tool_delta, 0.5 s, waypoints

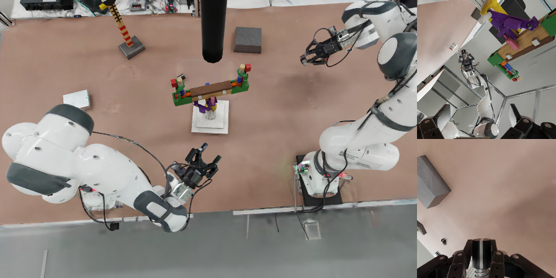R 486 1024 733, -69 72 -4, 61 55 -58, 28. L 17 903 229, 63 -11 77, -60 -70 39, 84. Camera 1164, 0 96 29, 100 0 0

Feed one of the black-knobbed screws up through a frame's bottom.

R373455577513474534472 L500500500500500500500
